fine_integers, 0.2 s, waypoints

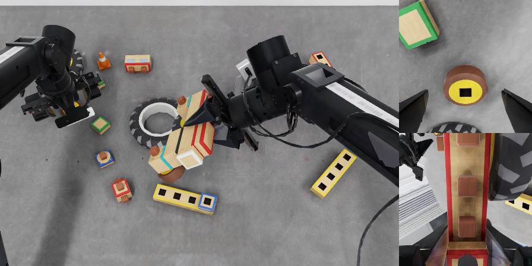R 323 10 178, -2 81 -58, -32 -56 -77, 31. L 470 304 37, 22 13 -97, -49 87 0, 77. Camera -3 2 716, 51 0 -86, 1 -100 1
32344,990,17846,-21704,3382,2087,3131,47012,30412,3682,-7351,27925,967,7711

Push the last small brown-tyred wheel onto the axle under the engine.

32327,985,17866,-21707,3384,2084,0,47312,30613,2869,-7368,27843,907,7786
